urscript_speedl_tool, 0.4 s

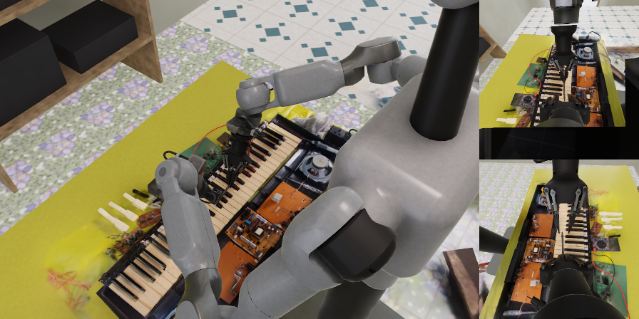R -28 1089 794, -21 91 -36, -86 0 50, 7. L -68 1053 734, 28 84 47, 86 0 -51, 30. Camera 1224, 0 77 64, 100 0 0

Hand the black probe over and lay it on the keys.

speedl(in_tool([0.000, 0.000, 0.000, 0.00, 0.00, 0.00]), a=5) # right
rq_move(255) # right
speedl(in_tool([0.005, 0.009, 0.054, 0.00, 0.00, 0.00]), a=5) # left
rq_move(169) # left
